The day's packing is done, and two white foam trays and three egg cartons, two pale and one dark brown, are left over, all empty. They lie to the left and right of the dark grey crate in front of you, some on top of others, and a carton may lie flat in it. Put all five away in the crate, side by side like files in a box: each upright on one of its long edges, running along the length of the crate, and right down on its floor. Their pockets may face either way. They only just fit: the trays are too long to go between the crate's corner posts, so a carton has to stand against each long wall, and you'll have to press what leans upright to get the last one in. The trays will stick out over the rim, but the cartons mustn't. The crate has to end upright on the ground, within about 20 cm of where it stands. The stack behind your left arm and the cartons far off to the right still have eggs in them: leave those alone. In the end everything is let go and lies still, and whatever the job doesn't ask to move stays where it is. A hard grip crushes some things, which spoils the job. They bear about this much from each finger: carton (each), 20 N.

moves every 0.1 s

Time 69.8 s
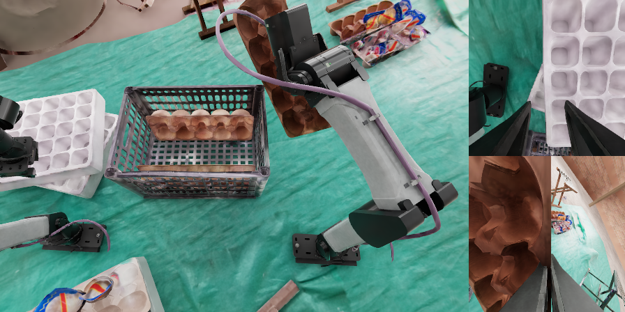C567 R540602357535548580579439502003 L349654306473596498486498599047

R474465491506488487500
R477468492506490489500
R471469491506489489500
R470474492506489488500
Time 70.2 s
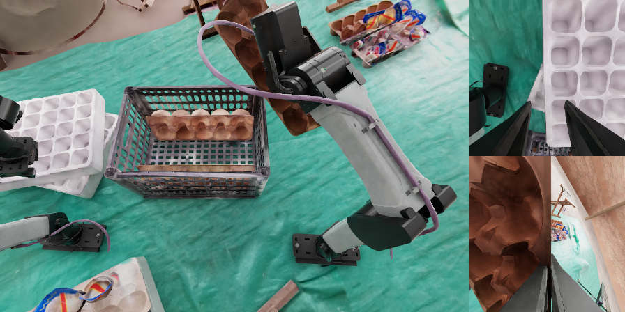C567 R531594354529543586569429512003 L349654306473596498486498599047

R472479494505490489500
R468480493505489489500
R466478494506488489500
R468478494506490491500
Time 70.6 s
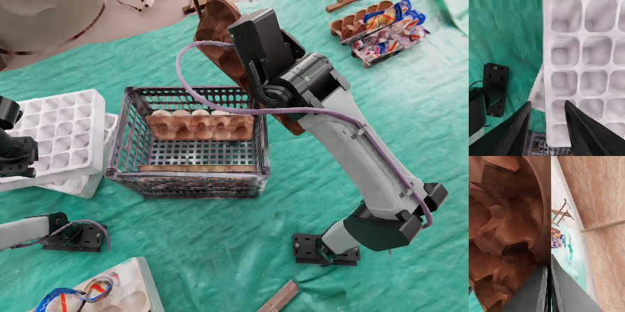C567 R520592351521541589556421523003 L349654306473596498486498599047

R465479493506489491500
R463481492506489491500
R465484491506489491500
R462485490506489492500
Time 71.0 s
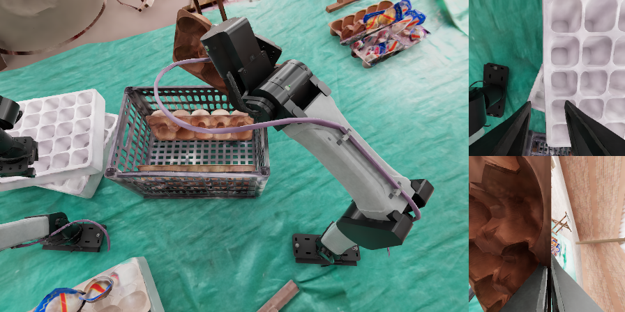C567 R507591348513539591542415530003 L349654306473596498486498599047

R461486491506489492500
R461486491507489493500
R459489491506489493500
R459491490506489494500
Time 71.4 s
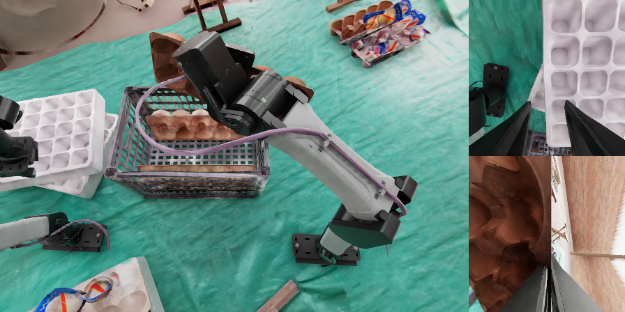C567 R494591344504537593528410535003 L349654306473596498486498599047

R457492490506489494500
R469491493506492497500
R469492494506493498500
R467493493506492498500
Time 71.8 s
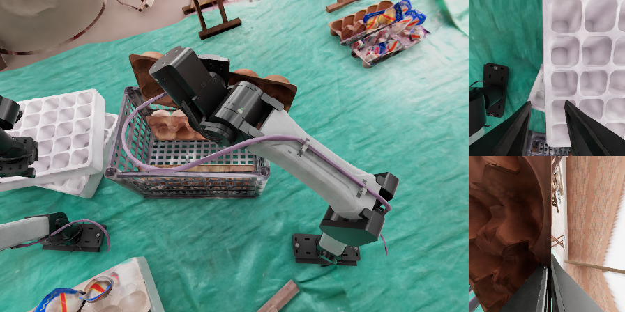C567 R484593341497537593516408537003 L349654306473596498486498599047

R461495492506491498500
R466495492505492499500
R471495495505494500500
R476493496505495502500
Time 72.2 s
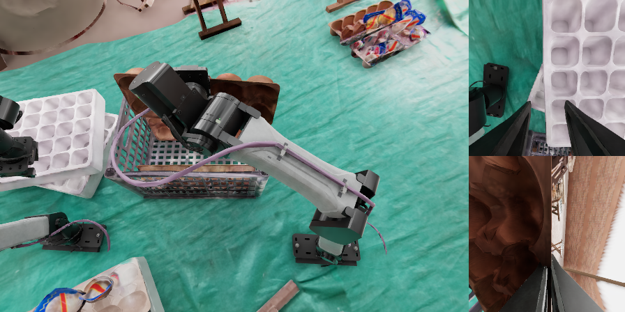C567 R474597339492537593505407537003 L349654306473596498486498599047

R477492496505495503500
R478492496504495503500
R480492497504496504500
R483492498504496504500
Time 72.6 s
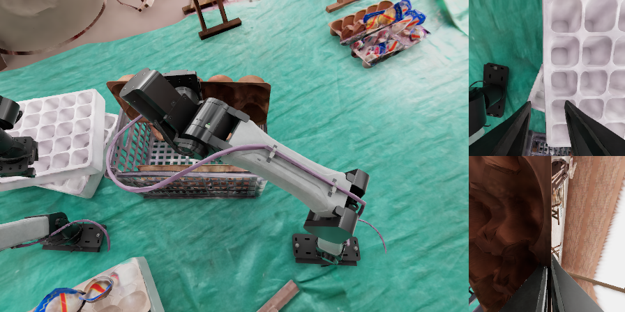C567 R469598338489536592502407537003 L349654306473596498486498599047

R485492497503497504500
R485492497503497505500
R484494497503497504500
R485495497503496504500
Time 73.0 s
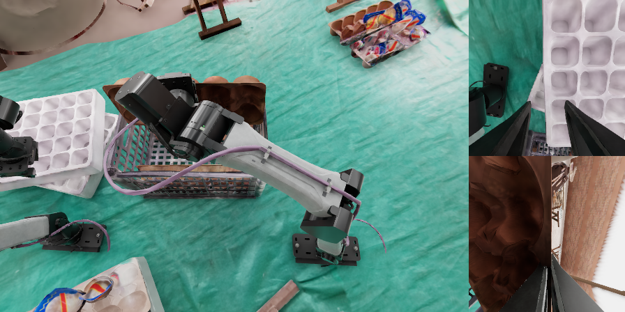C567 R466599338487536592499407537003 L349654306473596498486498599047

R487492498503497504500
R490491498503498505500
R491492499503498505500
R492491498503498505500
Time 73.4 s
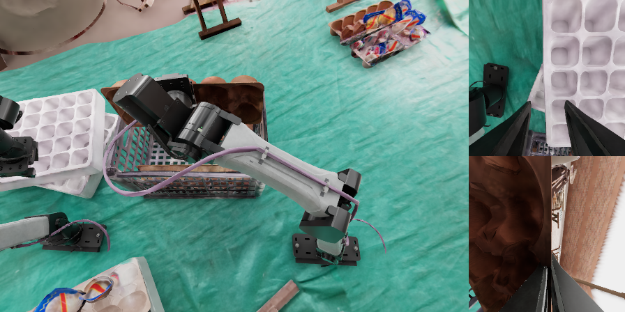C567 R465600337486536592498407536003 L349654306473596498486498599047

R493490499503499506500
R493491498502499505500
R495493499502499505500
R496494499501499504500
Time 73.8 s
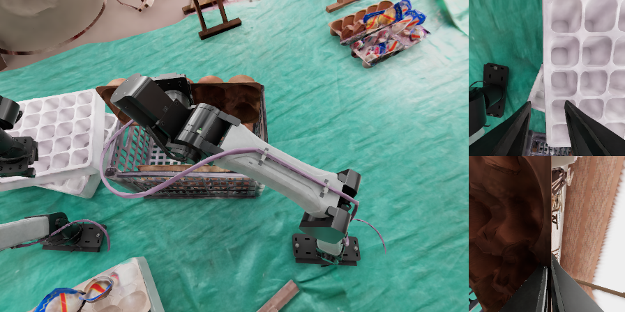C567 R463598337484534593501406535003 L349654306473596498486498599047

R498496500501500503500
hold
hold
hold
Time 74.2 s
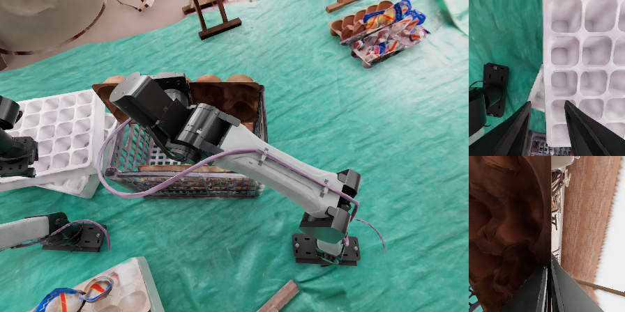C567 R463597337484533593502406534003 L349654306473596498486498599047

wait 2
R501515502498500500500 L497509500
R500530504495500500500 L494518499
R500540506493500500500 L492525499
R502536506493500503500 L492527499
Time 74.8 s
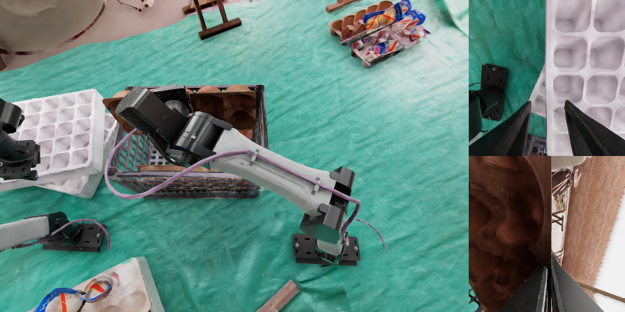C567 R462608337485539591497408539003 L348658305473596497484499599047

R502532507494500506500 L493525503
R504531509494500506500 L493524504
R504528509494500507500 L494522504
R503525508495500508500 L494521503
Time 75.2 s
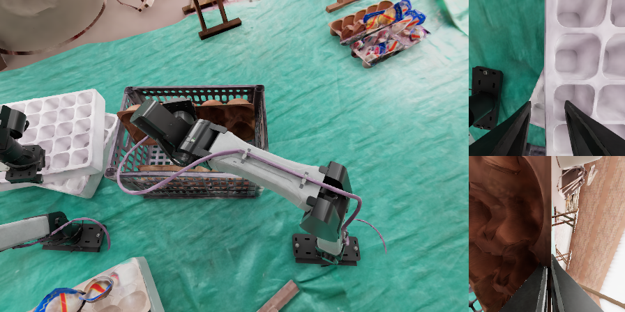C567 R462626339485547587496412547003 L346666305473596497484499599047

R502525507495500508500 L494520503
R501528507495500507500 L495517502
R501528508494500507500 L496514502
R500530509494500506500 L497512502
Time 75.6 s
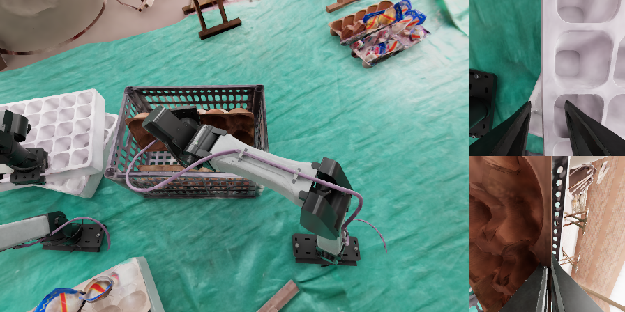C567 R462637341483552584499415553003 L344670305473596498484498599047

R499535510494500505500 L498510501
R498541510494500504500 L499508500
R498541508494500503500 L500506500
R498542508496500501500 L500505499498501500495
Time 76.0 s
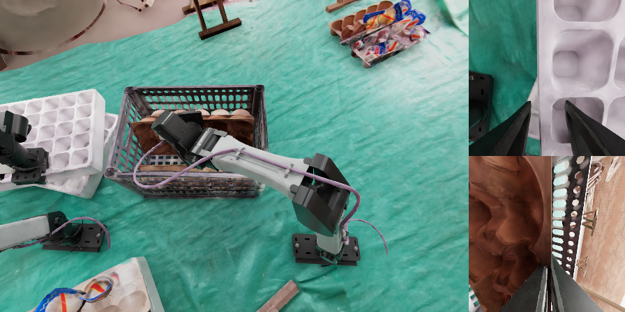C567 R462646342482555581501417556003 L344671306473596499485497599047

R498536507 L500505498498501500495
R499529507 L500505498498501500494
R499524508 L500503498499501500494
R500520509501501502500 L500501499499500500494
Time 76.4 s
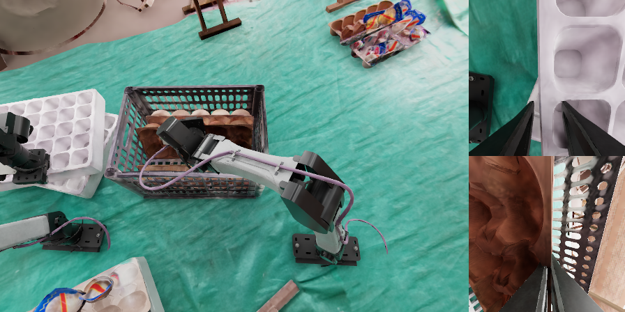C567 R462656343481556580501418558003 L344672305473596498486498599037

R500518509 L500500500500500500494
R501517508 L500500500500500500494
R501516508 L500500500500500500494
R502515508501501499500 L500500500500500500494
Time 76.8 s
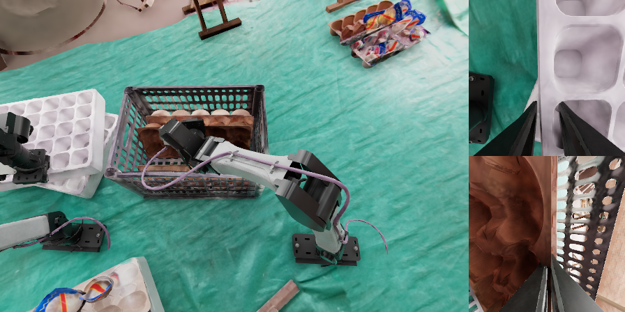C567 R461659344480555581503418557003 L344673305473596498486498599028

R503514507 L500500500500500500494
R504515506 L500500500500500500494
R504515507 L500500500500500500494
R504513507 L500500500500500500494
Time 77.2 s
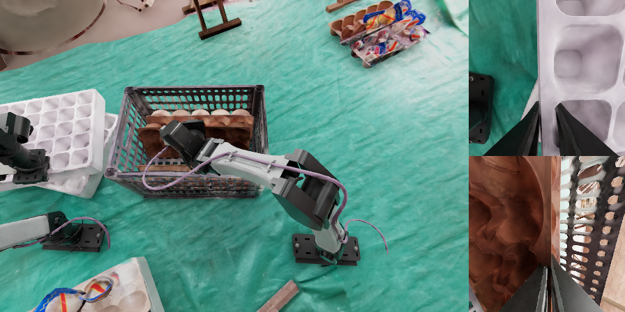C567 R461661345480554582504417556003 L344673305473596498486498599020

R504511506 L500500500500500500494
R505510505 L500500500500500500494
R505508504 L500500500500500500494
R505509504500500497523 L500500500500500500495
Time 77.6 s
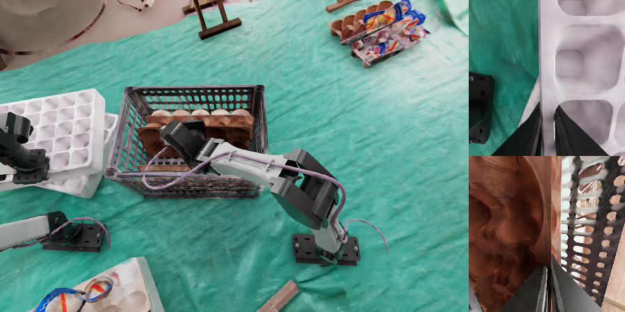C567 R461661345480554582504417556003 L344673305473596498486498599013

R505509504499500497523 L500500500500500500495
R504508503499500498515 L500500500500500500495
R503506501 L500500500500500500495
R501505499 L500500500500500500507
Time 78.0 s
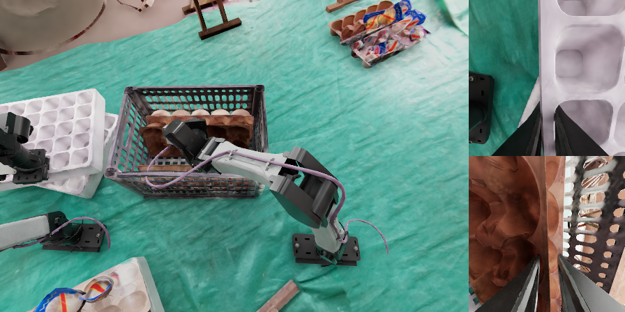C567 R462663347481554582503417556025 L344673305473596498486498599013

R500504499
R499502499
hold
hold
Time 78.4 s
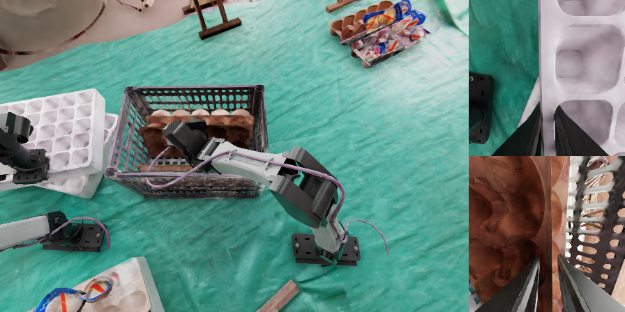C567 R462664346481555582503417556025 L344673305473596498486498599013

hold
hold
R502496492496500499500 L499485500500501501490
R503491485492500499500 L498470500500501502490
R504490484491500500500 L498466501
